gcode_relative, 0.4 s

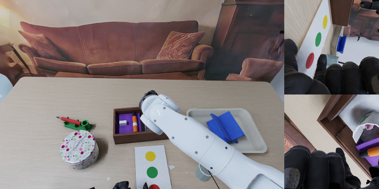R 523 -63 113, 0 0 -100, -100 -8 0, 73, tips -19 -105 197, -13 -195 203, -6 -136 119, 4 -134 105, 26 -135 103. L 258 17 36, 57 -31 -76, 7 -90 42, 57, tips -1 119 198, 8 190 197, -1 143 106, 14 142 90, 39 133 86. Camera 89 -14 686, 69 0 -73, -1 -100 -1

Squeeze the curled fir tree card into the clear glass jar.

T1 G91 G1 X0.1 Y0.4 Z-8.4 A0.0 B0.0 C0.0 S74.8
T2 G91 G1 X0.0 Y-0.7 Z0.9 A-0.2 B-0.1 C0.0 S59.6
